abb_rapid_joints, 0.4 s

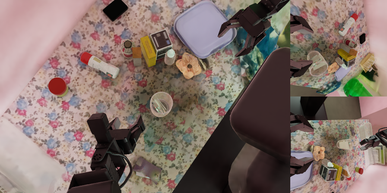R joints -34 -100 87 -130 -34 -3 20, 215 -246 185, 19 67 -72, 96 -26 0, 69. L joints -12 58 -47 -116 61 37 -11, 326 104 121, 21 -72 -66, -72 -57 40, 70. Camera 205 189 1199, 12 -16 -98, -81 -59 0
T_ROB_R: MoveAbsJ [-33.8,-99.8,87.3,-130.1,-34.2,-2.9,20.2], vmax, fine, tool0;
T_ROB_R: g_MoveTo 69.4;
T_ROB_L: MoveAbsJ [-12.3,57.9,-46.6,-115.5,61.5,36.6,-11.0], vmax, fine, tool0;
T_ROB_L: g_MoveTo 70.2;

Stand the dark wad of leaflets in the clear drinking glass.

T_ROB_R: g_MoveTo 69.8;
T_ROB_L: MoveAbsJ [-11.6,56.8,-42.2,-118.8,79.6,49.1,13.8], vmax, fine, tool0;
T_ROB_L: g_MoveTo 71.6;
